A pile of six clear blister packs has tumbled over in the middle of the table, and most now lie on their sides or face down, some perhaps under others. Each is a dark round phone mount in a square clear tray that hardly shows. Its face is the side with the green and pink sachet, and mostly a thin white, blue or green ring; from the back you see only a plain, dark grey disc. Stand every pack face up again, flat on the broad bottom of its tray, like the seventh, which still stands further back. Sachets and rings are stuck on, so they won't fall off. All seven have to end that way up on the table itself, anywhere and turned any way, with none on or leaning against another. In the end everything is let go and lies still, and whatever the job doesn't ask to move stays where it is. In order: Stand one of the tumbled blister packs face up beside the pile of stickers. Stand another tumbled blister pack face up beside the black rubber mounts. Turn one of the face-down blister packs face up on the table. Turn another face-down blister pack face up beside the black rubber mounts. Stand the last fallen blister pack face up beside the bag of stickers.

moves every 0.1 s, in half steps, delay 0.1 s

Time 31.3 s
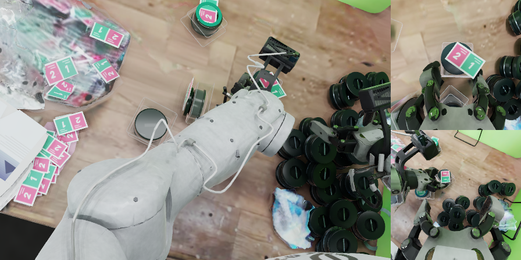C567 R619677319475562575595500532121e638639193 L595709335538578550586489451069e514624261

hold
hold
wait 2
R500500500500498500484 L500500500500500500526
R500500500500498500484 L500500500500500500526
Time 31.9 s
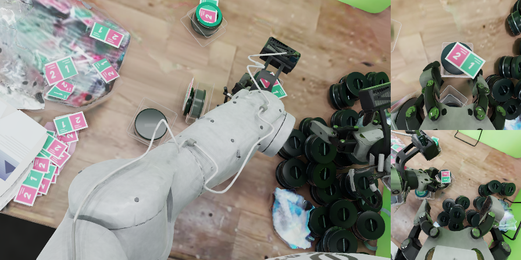C567 R619677319474562575595500533115e638639193 L595709335538578550586489451070e514624261

R502500500500500500489 L500500500500500500523
L500500500500500500506
hold
hold
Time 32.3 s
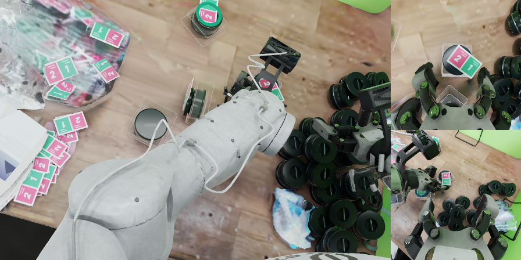C567 R619677319474562575595500532105e638639193 L595709335538578550586489451093e511624262

hold
R475504490498496498500 L494472494
R449510479494492498500 L487446485496500498500
R430512469492490497500 L473436488493500489500
R428512469492490497500 L460438493487498485500
R426512469492490497500 L450442499485496485500
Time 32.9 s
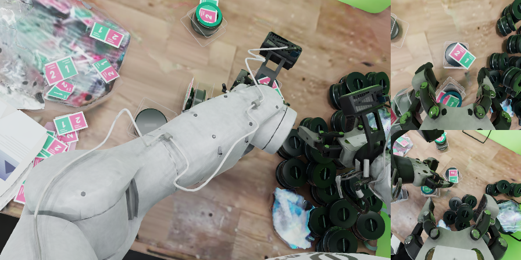C567 R610679315473565571593499537105e637639192 L591700332541579546586483452093e502625264

R453508481496494498500 L470460502493498489500
R451506481496492500500 L466464502491496489500
R441510476494492498500 L452460495485496487500
R426512469492490497500 L438454502485496485500
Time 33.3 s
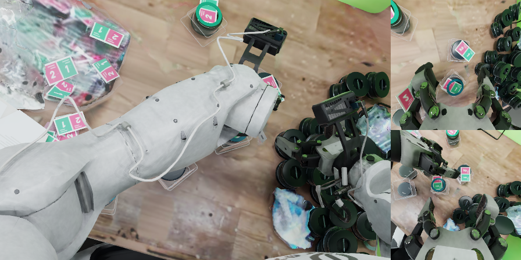C567 R598681309470569566590498543105e635640191 L582690332548579539585470457093e488625264

R449506481496492500500 L460470501491498489500
R451504483496492500500 L460474501491496489500
R441506478494492496500 L450468495485496487500
R429508475494490498500 L436466502485496487500
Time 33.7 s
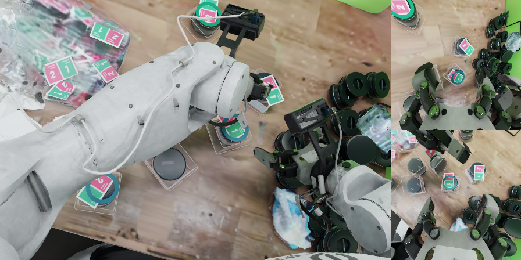C567 R587684305468572562588498548105e633641192 L573684331554577533583458463093e476625263

R429508475494490498500 L436468502487496485500e448504475
R432510473492490497500 L432472500485496485500e450506471
R445506480494492500500 L448484499489496489500
R447506481496494498500 L446488502489496489500
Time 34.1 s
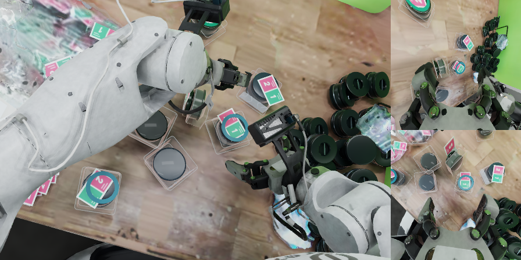C567 R575685300466575556585499553105e629643193 L561678332561575528579447469093e466625259

R439510476494492496500 L438488496485496485500
R432512473492490499500 L428492503485494487500
R433512478494490500500 L430498499485496487500
R435512478494490498500 L432502500485496487500
